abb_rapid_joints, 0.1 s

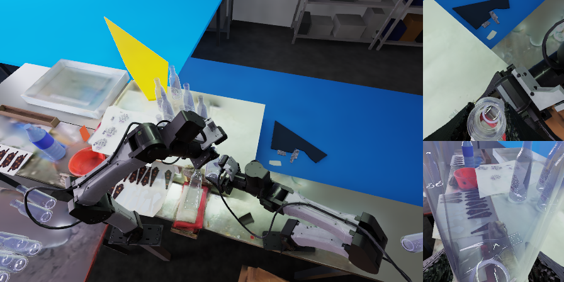R joints 55 57 34 8 -10 -2, 183 1 235, 41 87 -26, 90 -43 0, 62. L joints -60 86 112 -72 0 -1, 186 -3 366, 35 -59 -73, -86 -51 0, 30. Camera -180 -20 960, 57 4 -82, 5 -100 -1
T_ROB_R: MoveAbsJ [55.4,57.1,34.4,7.6,-9.6,-2.4], vmax, fine, tool0;
T_ROB_R: g_MoveTo 62.1;
T_ROB_L: MoveAbsJ [-59.9,85.9,112.0,-72.4,0.2,-0.5], vmax, fine, tool0;
T_ROB_L: g_MoveTo 29.5;

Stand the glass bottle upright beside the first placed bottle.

T_ROB_R: g_MoveTo 21.1;
T_ROB_L: g_MoveTo 0.0;
